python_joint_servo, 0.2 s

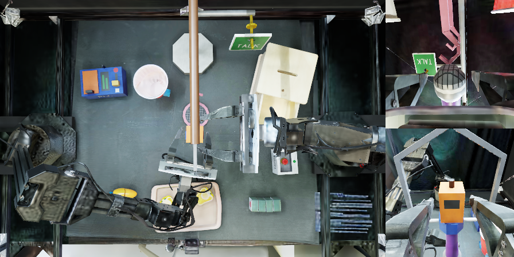R joints -8 -20 41 -18 -26 17, 27 -17 351, -1 100 3, 100 1 1, 47. L joints -23 39 -2 84 102 56, 31 -5 188, 98 -17 5, 16 98 8, 59. Camera 19 -3 861, 4 0 -100, 0 -100 0
right.servo_j([-0.146, -0.341, 0.718, -0.323, -0.450, 0.299])
right.gripper.move(0.047)
left.servo_j([-0.396, 0.688, -0.029, 1.465, 1.786, 0.977])
left.gripper.move(0.059)

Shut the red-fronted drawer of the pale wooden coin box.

right.servo_j([-0.165, -0.463, 0.807, -0.378, -0.434, 0.347])
left.servo_j([-0.432, 0.708, -0.063, 1.445, 1.816, 0.985])
left.gripper.move(0.060)
